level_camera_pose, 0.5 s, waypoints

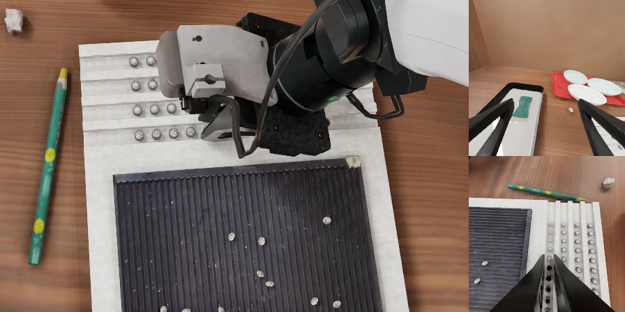R 36 694 266, -58 81 -9, -14 1 99, 14. L -254 552 242, -3 9 100, 99 -11 4, 95. Camera 730, 7 94 33, 100 -7 0
R509674317442581491486501599014 L436638311497509600599489504095

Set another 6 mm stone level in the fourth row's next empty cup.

R510669310440579487480500598015
